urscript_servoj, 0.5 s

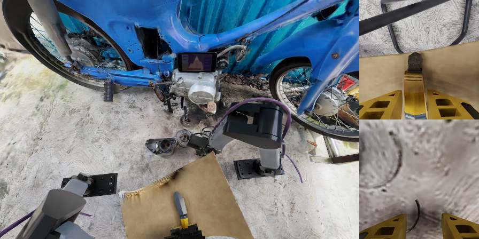R joints 64 124 35 0 9 72, 130 -157 16, 16 -5 -99, -16 -99 2, 28. L joints -119 118 106 -78 -13 55, -158 -2 283, 20 -11 -97, -9 99 -13, 19. Camera -31 29 810, 41 -9 -91, -10 -99 5
servoj([1.1098, 2.1654, 0.6154, 0.0071, 0.1595, 1.2646]) # right
rq_move(177) # right
servoj([-2.0716, 2.0564, 1.8433, -1.3646, -0.2258, 0.9582]) # left
rq_move(203) # left

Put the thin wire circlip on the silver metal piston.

servoj([1.1125, 2.1933, 0.6403, 0.0160, 0.1652, 1.2843]) # right
rq_move(191) # right
servoj([-2.0673, 2.0662, 1.8437, -1.3549, -0.2151, 0.9429]) # left
rq_move(255) # left
